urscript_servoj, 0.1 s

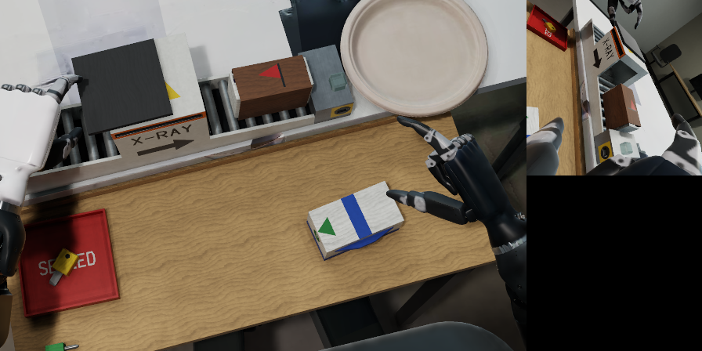R joints -9 -21 0 -13 -19 -8 6, 428 -140 165, 44 87 -22, 66 -14 74, 90, tips -22 59 177, -19 165 182, -23 86 125, -40 84 125, -57 84 117. L joints -39 40 -20 15 38 -13 -1, 572 236 156, 47 -58 -67, 69 -23 69, 62, tips 21 83 170, 21 163 175, 26 105 118, 46 107 114, 62 108 107. Camera 123 74 1121, 31 -5 -95, -17 -99 0
servoj([-0.1551, -0.3643, -0.0005, -0.2267, -0.3282, -0.1373, 0.0969]) # right
rq_move(0) # right
set_thumb([-0.022, 0.059, 0.177]) # right
set_index([-0.019, 0.165, 0.182]) # right
set_middle([-0.023, 0.086, 0.125]) # right
set_ring([-0.040, 0.084, 0.125]) # right
set_little([-0.057, 0.084, 0.117]) # right
servoj([-0.6828, 0.6971, -0.3566, 0.2695, 0.6688, -0.2211, -0.0250]) # left
rq_move(87) # left
set_thumb([0.021, 0.083, 0.170]) # left
set_index([0.021, 0.163, 0.175]) # left
set_middle([0.026, 0.105, 0.118]) # left
set_ring([0.046, 0.107, 0.114]) # left
set_little([0.062, 0.108, 0.107]) # left

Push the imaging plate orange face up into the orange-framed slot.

servoj([-0.6680, 0.6813, -0.4189, 0.3844, 0.7616, -0.2778, 0.2579]) # left
rq_move(119) # left
set_thumb([0.021, 0.085, 0.170]) # left
set_index([0.022, 0.161, 0.175]) # left
